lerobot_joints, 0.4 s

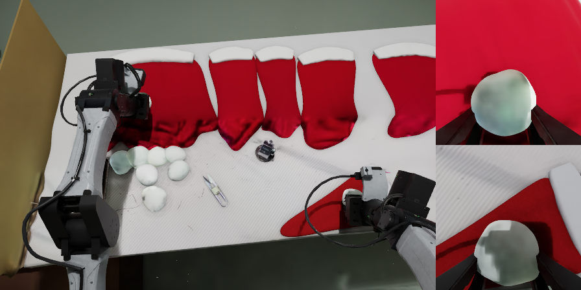R joints -31 89 43 -19 -11 -23, 301 -373 43, 46 -6 -89, -10 -99 1, 46. L joints -4 157 153 -52 6 8, 642 171 68, 53 -13 -83, -23 -97 1, 45. Camera 151 -14 748, 45 -4 -89, -10 -99 -1
{"right_j1.pos": -30.8, "right_j2.pos": 88.8, "right_j3.pos": 43.4, "right_j4.pos": -19.0, "right_j5.pos": -10.5, "right_j6.pos": -22.7, "right_grip.pos": 47, "left_j1.pos": -3.9, "left_j2.pos": 157.3, "left_j3.pos": 152.6, "left_j4.pos": -52.4, "left_j5.pos": 5.5, "left_j6.pos": 8.0, "left_grip.pos": 46}

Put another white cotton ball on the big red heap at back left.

{"right_j1.pos": -30.7, "right_j2.pos": 88.5, "right_j3.pos": 42.1, "right_j4.pos": -18.6, "right_j5.pos": -12.0, "right_j6.pos": -22.5, "right_grip.pos": 43, "left_j1.pos": -3.9, "left_j2.pos": 157.3, "left_j3.pos": 152.6, "left_j4.pos": -52.4, "left_j5.pos": 5.5, "left_j6.pos": 8.0, "left_grip.pos": 42}
